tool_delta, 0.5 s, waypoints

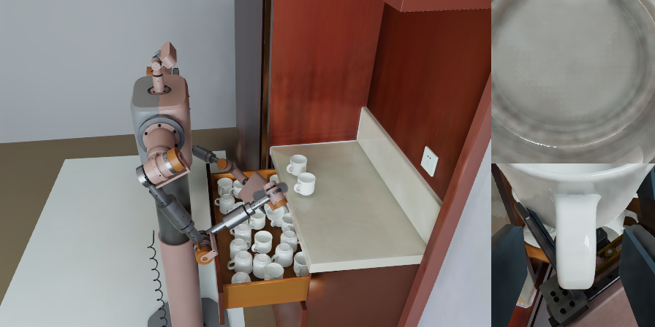R 110 1189 1468, 7 75 66, -94 26 -21, 38. L 110 1250 1496, 62 18 -76, 58 -77 29, 72. Camera 1440, 0 56 83, 100 0 0

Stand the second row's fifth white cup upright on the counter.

R500502511499500499462 L498501501500500501473
